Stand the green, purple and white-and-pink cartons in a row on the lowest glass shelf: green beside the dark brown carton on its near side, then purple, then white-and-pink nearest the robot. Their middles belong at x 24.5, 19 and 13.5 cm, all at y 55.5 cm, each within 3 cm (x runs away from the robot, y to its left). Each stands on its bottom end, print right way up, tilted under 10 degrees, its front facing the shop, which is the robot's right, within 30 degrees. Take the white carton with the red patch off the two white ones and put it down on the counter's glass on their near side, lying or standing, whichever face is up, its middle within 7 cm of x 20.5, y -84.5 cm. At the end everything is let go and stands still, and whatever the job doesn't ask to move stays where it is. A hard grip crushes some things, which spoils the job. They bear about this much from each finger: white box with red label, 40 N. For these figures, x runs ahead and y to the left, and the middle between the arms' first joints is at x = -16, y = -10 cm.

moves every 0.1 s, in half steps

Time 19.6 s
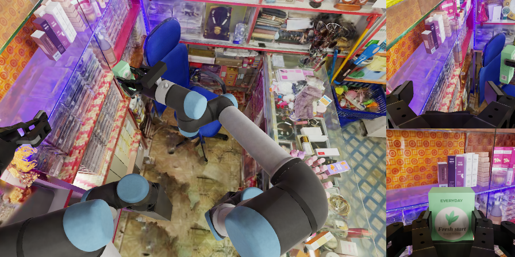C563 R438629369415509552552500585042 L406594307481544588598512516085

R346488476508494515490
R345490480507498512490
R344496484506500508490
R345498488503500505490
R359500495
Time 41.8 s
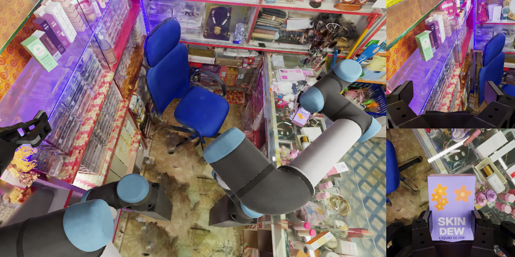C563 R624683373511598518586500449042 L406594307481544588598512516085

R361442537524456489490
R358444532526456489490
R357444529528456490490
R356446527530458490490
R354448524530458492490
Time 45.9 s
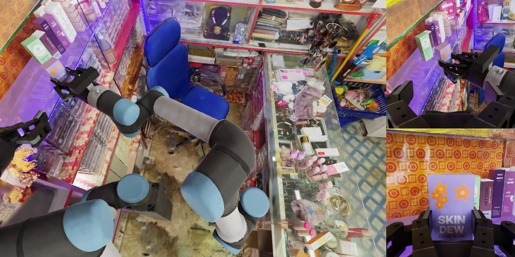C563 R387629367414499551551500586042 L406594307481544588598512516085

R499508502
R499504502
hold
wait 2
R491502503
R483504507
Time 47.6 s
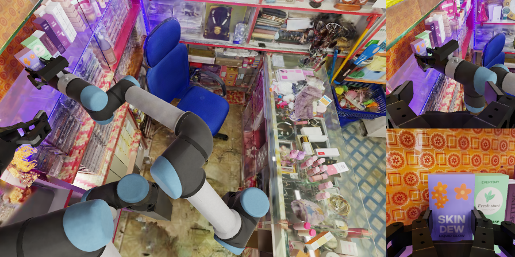C563 R357633382414500551551500586042 L406594307481544588598512516085

R476506511
R481506509
R489508503
R494508500
R498506499
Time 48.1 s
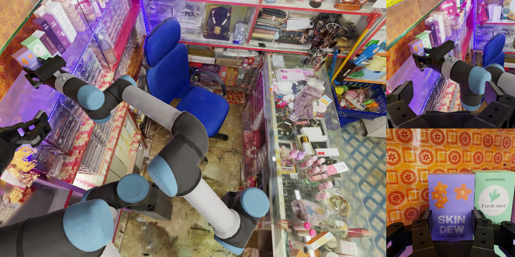C563 R354634384414499551551500586042 L406594307481544588598512516085

R498504499
hold
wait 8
R500502500500500500523
R500502500500500500523
R500502500500500500523
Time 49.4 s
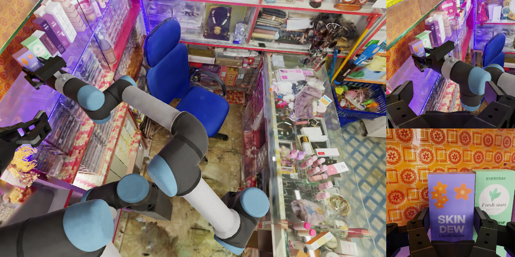C563 R354634384414499551551500586057 L406594307481544588598512516085

R500502500500500500514
hold
hold
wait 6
R511498493
R521498487
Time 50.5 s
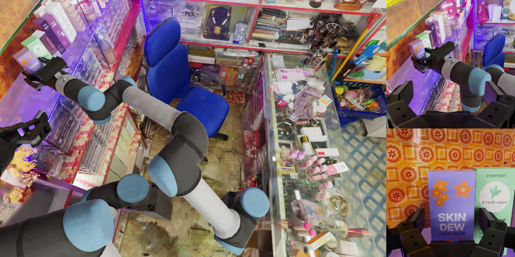C563 R355635383414500551551500586065 L406594307481544588598512516085

R540496479
R552492474
R578490472
R597488471
R625488475
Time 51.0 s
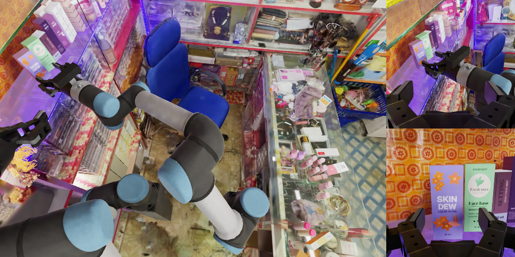C563 R370636377414500551551500586065 L406594307481544588598512516085

R642490479501500498500
R654492489499500496500
R659494494497500495500
R659496501496500493500
R660498503495500490500
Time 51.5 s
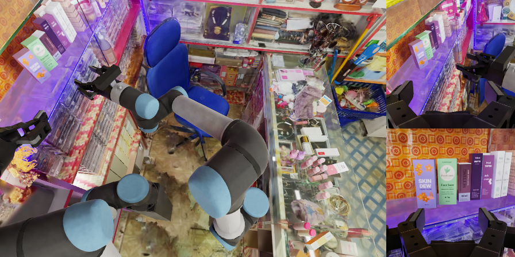C563 R409637375414507550550500586065 L406594307481544588598512516085

R659500507493504488500
R658504511491508487500
R657508513490512484500
R657510513489514482500
R657512513486520479500
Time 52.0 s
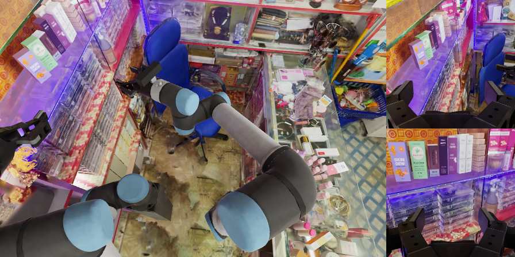C563 R441640378420521556557500582065 L406594307481544588598512516085

R657514515484524478500
R657518515482528478500
R659520515482530478500
R659520513481534480500
R659522513481538481500
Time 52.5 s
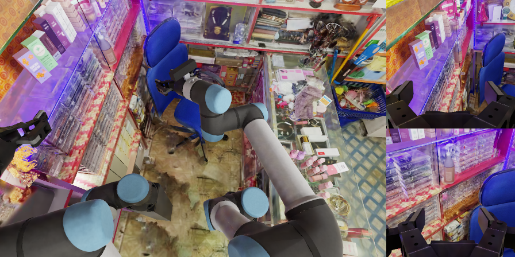C563 R477645381440543567575500566065 L406594307481544588598512516085

R657524513478540483500
R658526511476540482500
R656528508476540484500
R657528506475540486500
R657530506474540488500
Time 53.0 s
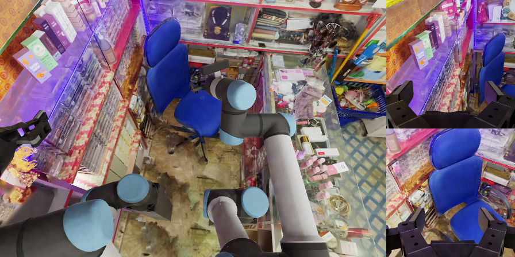C563 R513653383469563571592500539065 L406594307481544588598512516085

R658530504474540490500
R656532502473540492500
R655532499473542494500
R654534495472542496500
R655534493472540496500
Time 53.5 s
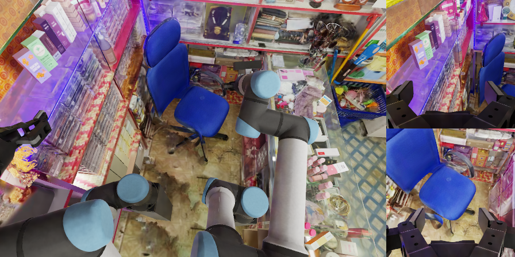C563 R549661383495580560600500508065 L406594307481544588598512516085

R654536491473540498500
R654538491473540500500
R650542488472542504500
R651544486471540506500
R648546481471540506500
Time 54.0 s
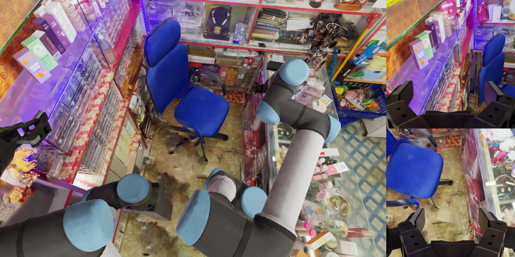C563 R584672381510591540597500476065 L406594307481544588598512516085

R649546477472540508500
R648548474474542511500
R647548472474542511500
R645550469476540511500
R644552467478540512500
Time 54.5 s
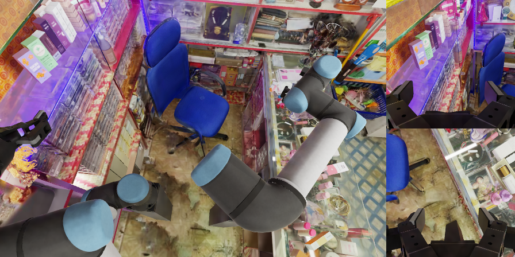C563 R617684375511598516584500446065 L406594307481544588598512516085

R641554462483540514500
R640556459485542514500
R637558454488542513500
R637560454488542511500
R635562449491540508500
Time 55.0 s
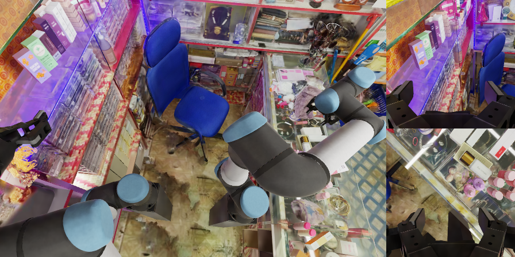C563 R649698365503600503562500422065 L406594307481544588598512516085

R633562447494540506500
R631566442496538505500
R629566441499536504500
R624572438499532502500
R622572435500530500500
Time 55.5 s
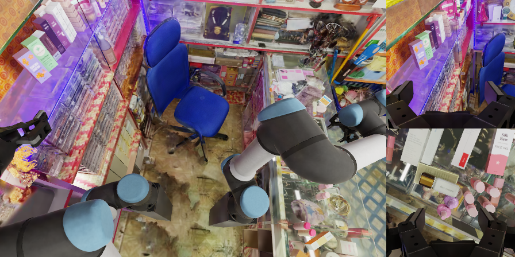C563 R678714351500600500538500407065 L406594307481544588598512516085

R617578431500524500500
R614580428500522500500
R606588426500516500500
R601592424501514498500
R581590435501508498500
